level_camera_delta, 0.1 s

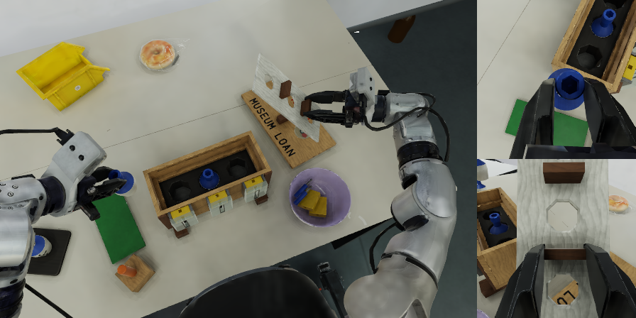R 139 504 345, -97 18 17, 17 -1 99, 32. L -207 487 190, 45 74 50, 73 2 -69, 21. Camera 688, 0 91 42, 100 0 0

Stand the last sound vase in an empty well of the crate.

R500500500500500500468 L547500510495526499494
